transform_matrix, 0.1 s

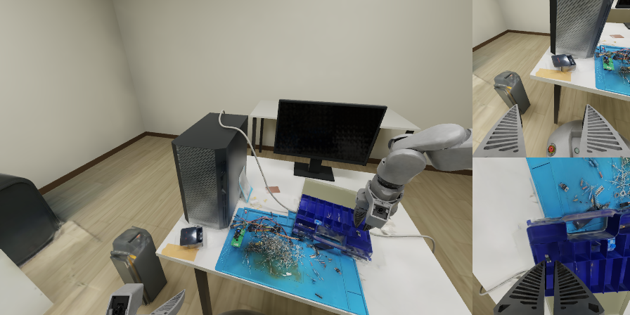R 350 -416 100, 22 -13 -97, 55 83 1, 15. L 147 233 67, 76 2 -65, 2 -100 -1, 119. Base. Camera -115 24 641, 87 0 -50, 0 -100 0
right matrix: -0.805 0.550 0.220 0.350 0.535 0.835 -0.131 -0.416 -0.256 0.012 -0.967 0.100; gripper: 0.015
left matrix: 0.648 0.016 0.762 0.147 0.000 -1.000 0.021 0.233 0.762 -0.013 -0.648 0.067; gripper: 0.119
base: 0.000 0.000 0.000

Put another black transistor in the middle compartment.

right matrix: -0.751 0.626 0.210 0.345 0.604 0.780 -0.166 -0.409 -0.268 0.002 -0.963 0.100; gripper: 0.014
left matrix: 0.648 0.016 0.761 0.147 0.001 -1.000 0.020 0.233 0.761 -0.012 -0.648 0.067
